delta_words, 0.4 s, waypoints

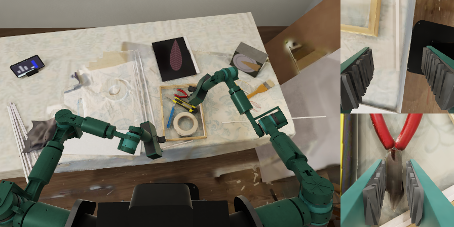R 123 1130 590, -32 94 15, 44 1 90, 19. L -48 1094 306, 26 96 7, 25 0 -97, 47. Camera 1155, 1 92 40, 100 -1 0

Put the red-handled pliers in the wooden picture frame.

R right 0 tipaway 0 open 13 L right 0 tipaway 0 open 1
